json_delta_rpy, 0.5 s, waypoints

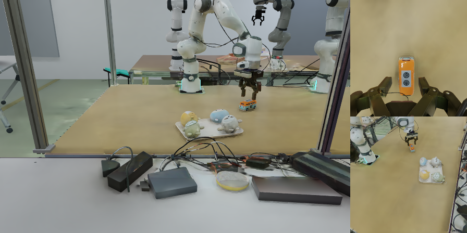R 425 335 74, 0 0 -100, -81 -58 0, 65. Camera 1964 -117 550, -93 0 -36, 0 100 0

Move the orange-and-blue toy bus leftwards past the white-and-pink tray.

{"arm": {"position": {"x": -1.7, "y": -3.1, "z": 29.7}, "rotation": {"roll": -0.2, "pitch": -0.2, "yaw": 0.3}, "grip": 1.00}}
